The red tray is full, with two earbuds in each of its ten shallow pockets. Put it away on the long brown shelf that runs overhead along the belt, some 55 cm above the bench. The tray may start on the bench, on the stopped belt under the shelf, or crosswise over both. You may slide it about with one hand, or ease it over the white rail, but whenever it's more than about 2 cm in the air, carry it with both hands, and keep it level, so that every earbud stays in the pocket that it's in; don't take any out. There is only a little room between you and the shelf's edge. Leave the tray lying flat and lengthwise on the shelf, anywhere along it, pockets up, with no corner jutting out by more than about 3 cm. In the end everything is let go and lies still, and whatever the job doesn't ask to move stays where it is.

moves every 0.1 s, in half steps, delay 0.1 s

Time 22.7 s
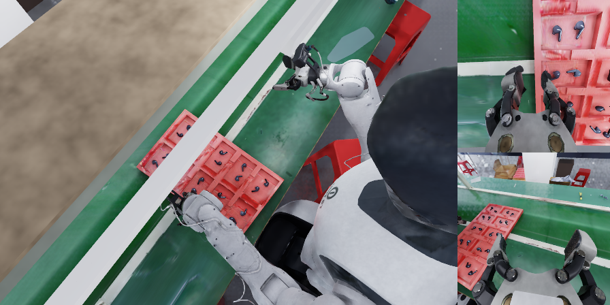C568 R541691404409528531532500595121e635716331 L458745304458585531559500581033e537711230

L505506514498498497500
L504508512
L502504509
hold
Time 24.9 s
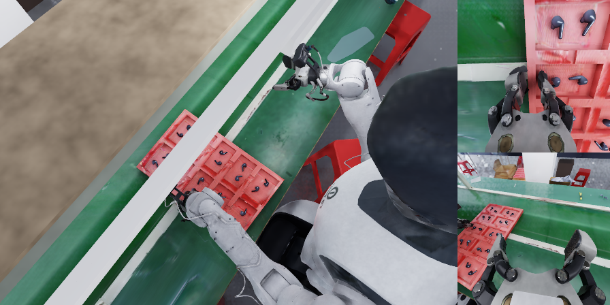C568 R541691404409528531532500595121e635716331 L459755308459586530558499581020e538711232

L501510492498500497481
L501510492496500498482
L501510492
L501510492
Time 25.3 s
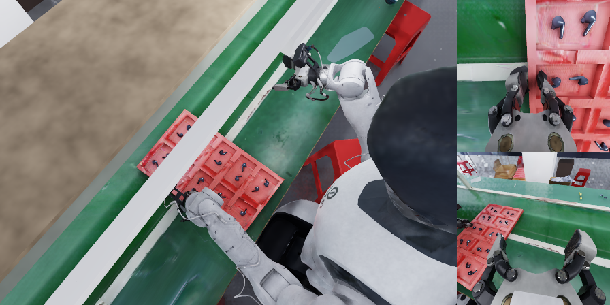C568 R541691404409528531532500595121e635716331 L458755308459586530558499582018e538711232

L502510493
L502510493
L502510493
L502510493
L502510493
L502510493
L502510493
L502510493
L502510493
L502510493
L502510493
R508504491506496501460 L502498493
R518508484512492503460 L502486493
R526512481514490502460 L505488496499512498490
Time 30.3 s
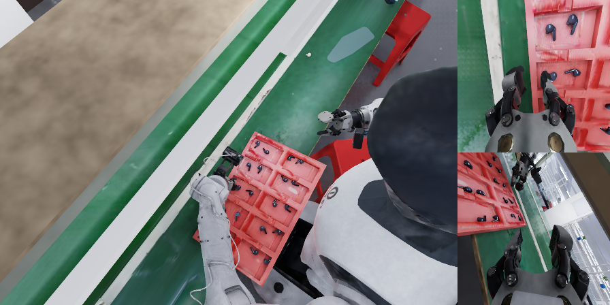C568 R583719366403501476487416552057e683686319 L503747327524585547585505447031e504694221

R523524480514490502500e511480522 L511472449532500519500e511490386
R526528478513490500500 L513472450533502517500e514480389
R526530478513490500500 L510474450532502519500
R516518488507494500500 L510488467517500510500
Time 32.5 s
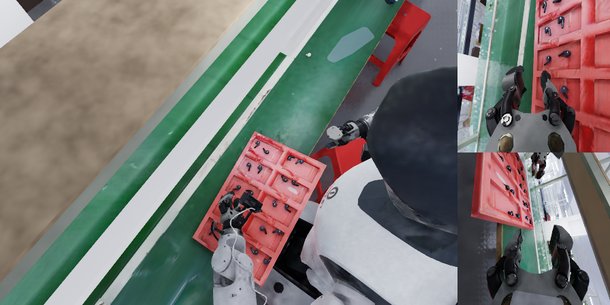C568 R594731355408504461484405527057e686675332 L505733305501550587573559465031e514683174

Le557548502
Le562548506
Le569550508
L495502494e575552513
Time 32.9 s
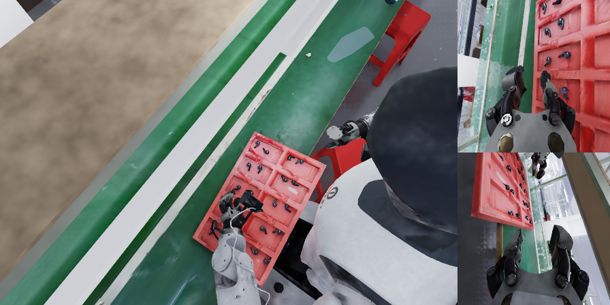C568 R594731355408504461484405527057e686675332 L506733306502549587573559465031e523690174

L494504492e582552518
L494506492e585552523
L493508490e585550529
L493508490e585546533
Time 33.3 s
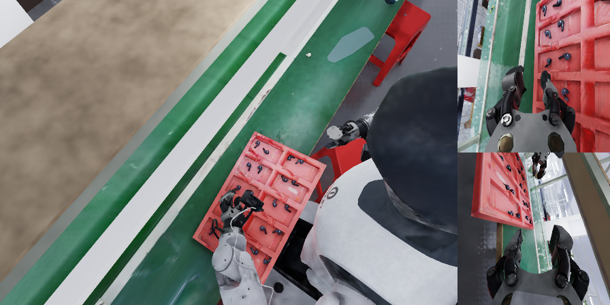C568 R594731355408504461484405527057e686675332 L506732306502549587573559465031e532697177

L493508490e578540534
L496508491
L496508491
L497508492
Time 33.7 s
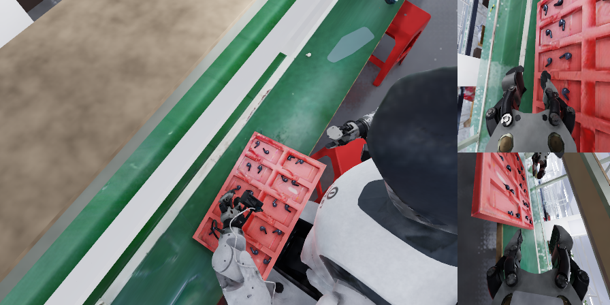C568 R594731355408504461484405527057e686675332 L506732306502549587573559466031e542703181

L499504496
hold
hold
hold
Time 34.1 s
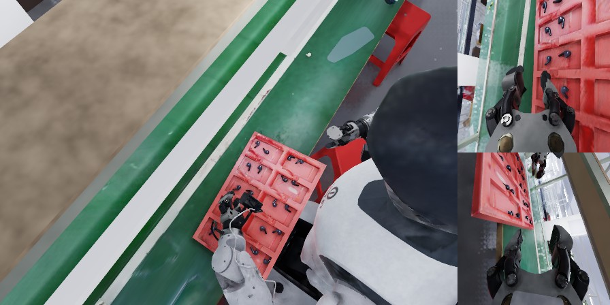C568 R594731355408504461484405527057e686675332 L505733305501550587573558465031e544704182

hold
hold
hold
hold
R503508500504498502500 L494496472502502506524
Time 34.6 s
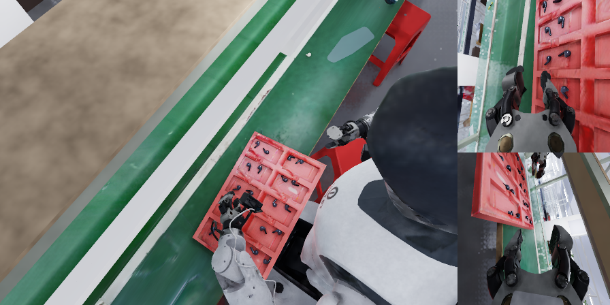C568 R594731355408504461484405527057e686675332 L505733305501550587573558465031e545703181

R504514499508496501500 L489494443504506509524
R505518496508494501500 L483496425504506512515
R502510499504496502500e497488530 L489500453502502509500e482452446
R502510499504496502500e498484537 L492502453503504508500e484450449
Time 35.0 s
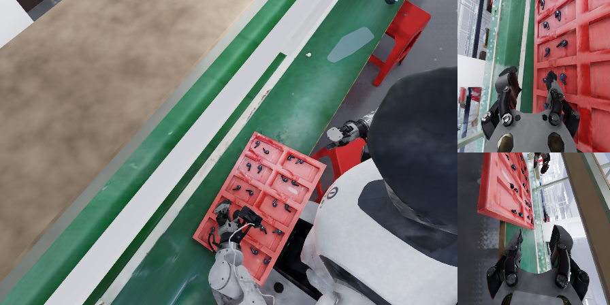C568 R595734355409505459485404523057e686676334 L503731295501547589569564465055e544696171

R505516494504492499500 L494498439506508511500
R506520495507494500500 L488502424504506512500
R502510499506496501500 L493504450500502507500
R502510496504496502500e495492526 L494506449500504507500
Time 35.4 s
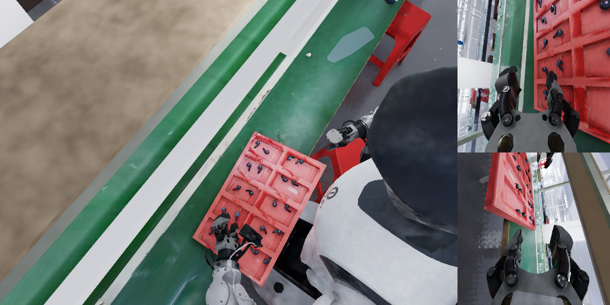C568 R596737355410506456484403518057e685675339 L502730284502543590563570466055e542685162

R502514493507494502500e493492533 L496500438507506512500
R504522492507492500500 L492506423505506514500
R502514496 L497508450502504506500
R500510497504496502500 L497510450502504509500
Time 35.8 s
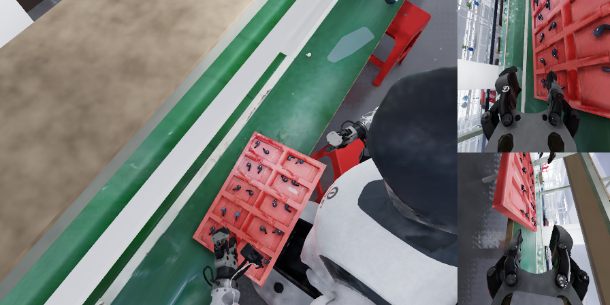C568 R597740354412507454485402514057e684675342 L501730272503539592556576466055e545677155

R501514494507494502500 L500506440508508514500
R500518493507494502500e490502517 L499514426506508515500
R499510496e493496518 L498512451502504509500
R501510494504496499500 L504514452503504510500
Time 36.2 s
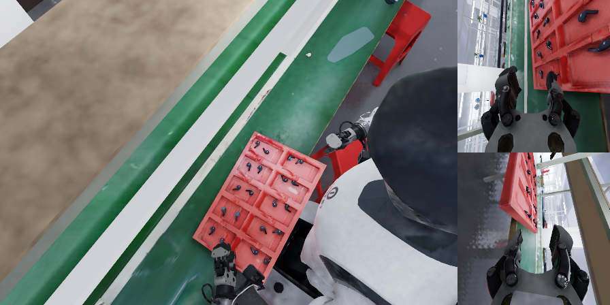C568 R597743353413508451486401509057e682676344 L501731261504535594547582468055e548671152

R500514493507494502500 L508514441510510517500
R500518493507494502500 L509522426510510517500
R498510497 L503516455504504509500
R498510494506496501500 L510520460504504512500
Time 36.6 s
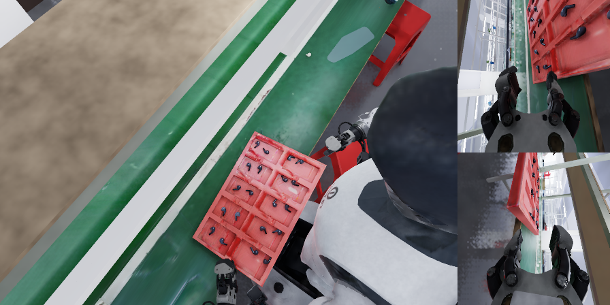C568 R598746351415510449486401505057e681677345 L503734250507529595536589470055e551669151

R498516491507494502500 L520524450509510518500
R498516491507496502500 L521532444509508516500
R497514490507496502500 L527538452510508517500
R496514491507496502500 L533542457513510520500
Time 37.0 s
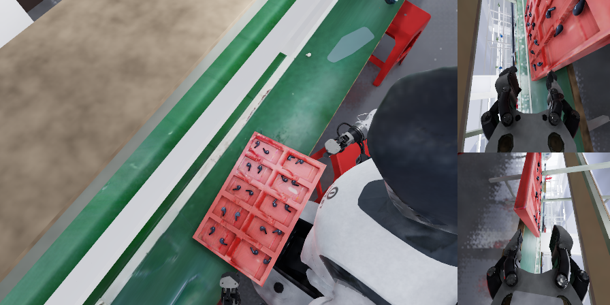C568 R598748350416511447486401501057e680679345 L506738242510525596525593474055e553670152

R495512494504496502500 L531540464510510517500
R497512492504496502500 L534542472509508516500
R497514490507494502500 L540546477512510519500
R497510492506496501500 L534538485508508514500
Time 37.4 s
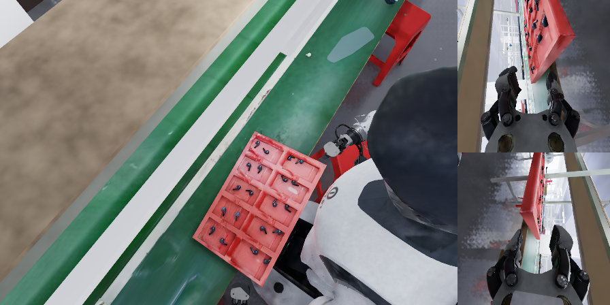C568 R598751348418513444488401496057e679681345 L515747233515517597507598482055e556677155

R495508494504496502500 L524534492506504511500
R496510491504496502500 L528534494507506512500
R477512480501498504494 L526526521509504506495
R458508471498500507494 L513514548510500500495
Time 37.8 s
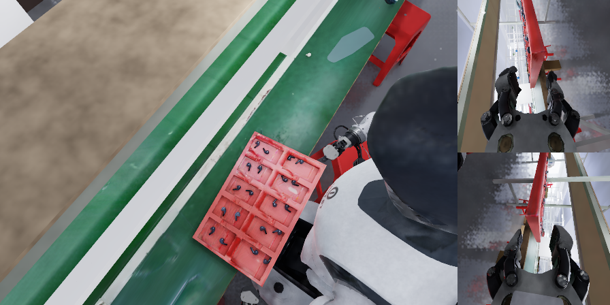C568 R597753346419514443488401493057e679682344 L521753231518514597498599486055e557682158

R449506466494500509500 L507508560510500500500
R447504467494500509500 L507506560509500498500
R462502476496500505500 L504502542506500498500
R478500487 L504500525
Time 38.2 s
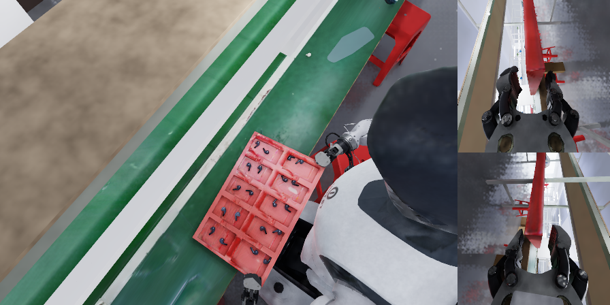C568 R589755340419508442493400496052e676689341 L523756241519508598499600492051e558688163

R489498496500500503460 L500500510501500502460
R493496498500500503460 L499500506501498502460
R497498500500498500462 L498500501500498500462
R497498500500498500474 L498498501500500500474
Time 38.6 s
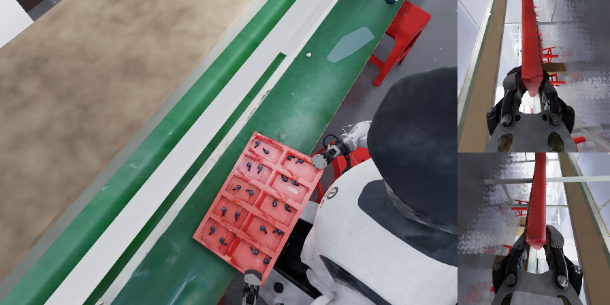C568 R587756338418507443494400496027e675690340 L524756244519507598499600493027e559690164

R497498500500498500474 L498498501500500500474
R497498500501500502474 L498498501500500500474
R497470500496500508490 L498470501509500498490
R499442498492500513490 L498442501518500497490
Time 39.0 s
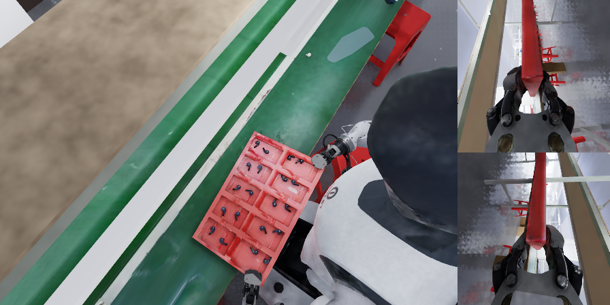C568 R586755339418506443495400497027e676689341 L524755244519506598499600494027e559688163

R500410497494498509490 L500412500512500499490
R504390495 L500392500
R501382494 L498380501
R501382494 L497380502
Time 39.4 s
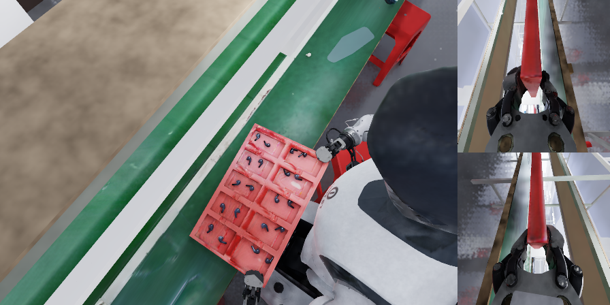C568 R586739339418500443500400500027e680681342 L524740245519500598500600500027e560681158

R494384499e535432483 L488382507
R488386504e529444475 L480384513e510440477
R483384508501500502490 L475382517500502500490e507450482
R480384507 L470384517
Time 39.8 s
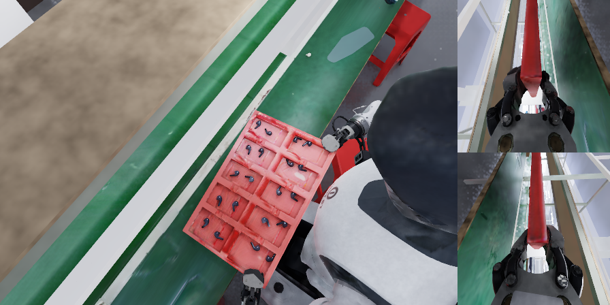C568 R583712341418500443500400501027e688666340 L520713246519500598501600500027e562665150

R480386507503500500490 L470384517501502502490
R480386510e511494459 L472384519
R480386510503500500490e507510460 L472384519
R478382511 L472384519500502503490
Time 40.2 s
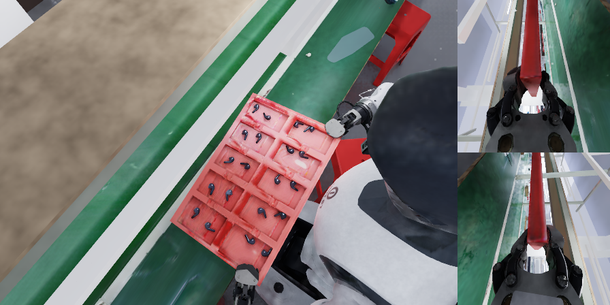C568 R579689343417500444499400502027e690661335 L514689250520500598501600500027e562658148

R478382511502502503490 L470386517e493506500
R477384513 L470388517500504503490e486516501
R476384511e490532513 L470386517
R477384513504502502490e482544526 L472386519
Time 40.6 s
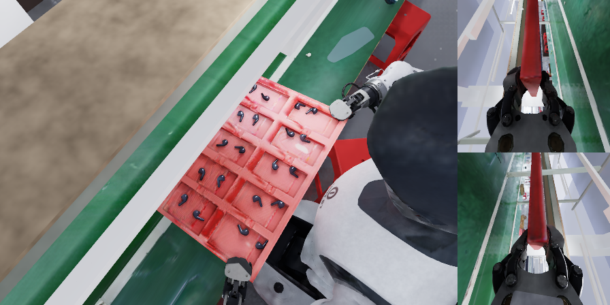C568 R574666346417500445499400503027e690663333 L508666254522500598502600500027e561657148

R486428508505502504490 L483432510
R496476501505500504490 L495478504
hold
hold
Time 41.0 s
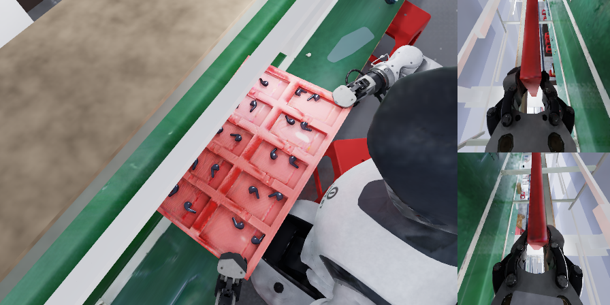C568 R572654347416500445500400501027e689667336 L505655255522500598501600500027e556658148

hold
R498450501 L500452500
R498402501 L500404500
R500378500e469536551 L500380500
R502380499e446562574 L500380500e444542512
R502376499505500506490 L500378500e426544516
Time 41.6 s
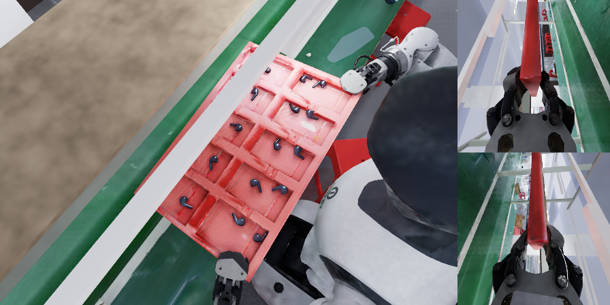C568 R571636347417501445497400503027e684670344 L505637256522501598503600499027e552658148

R502372499505500506490 L503372500505500506490
R489390508505500504490e441480595 L489392508504502505490
R478408517505500504490 L478412517e409476516
R459450529 L459450529e419476519
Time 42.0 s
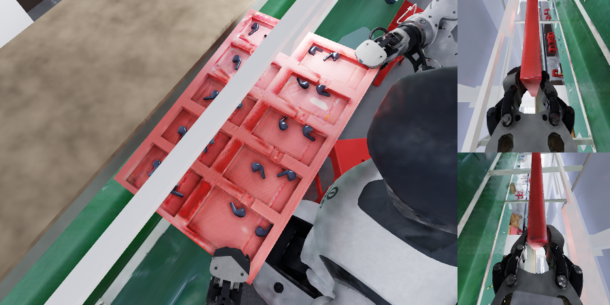C568 R570614348416500445499400501027e673672362 L503614257522500598501600500027e537660151

R446480538 L448478537
R441496542e469470539 L443494541
R441502542e469472536 L443500541
R440502540 L440504540e452470519
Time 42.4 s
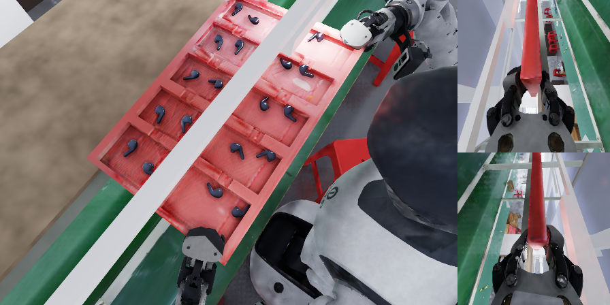C568 R561609355417500445500400500027e668664371 L494610263522500598500600500027e524655153

R439506541 L440506540e453468521
R459504531 L459502529
R459506531 L459504529
R448506537 L448504537
